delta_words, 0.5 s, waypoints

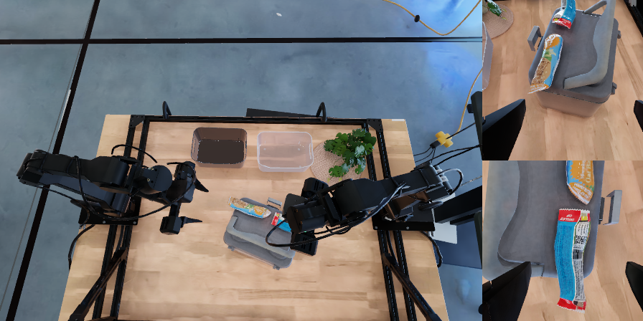R 144 814 175, -31 94 10, 29 -1 96, 67. L -115 794 207, 74 66 -12, -16 -1 -99, 80. Camera 1066, -1 92 39, 100 1 0

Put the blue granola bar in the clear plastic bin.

R left 1 down 4 near 1 tipright 2 close 1 L right 5 up 4 near 6 cw 1 tipleft 1
